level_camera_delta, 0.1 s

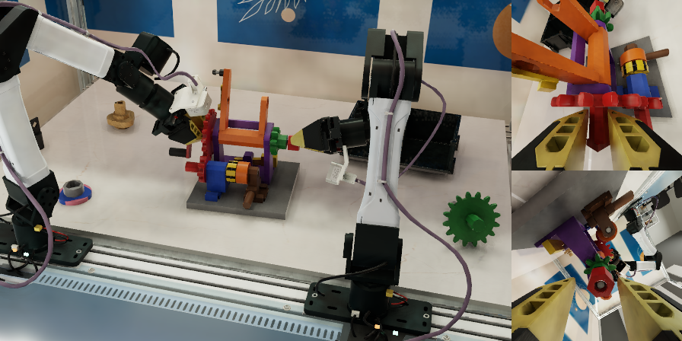R 84 640 1160, -97 21 7, -18 -53 -83, 54. L -111 635 1190, 72 68 15, -18 39 -90, 22. Camera 756, 0 52 85, 100 0 0

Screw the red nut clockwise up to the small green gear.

R497497495494499502501 L500500500500500500478
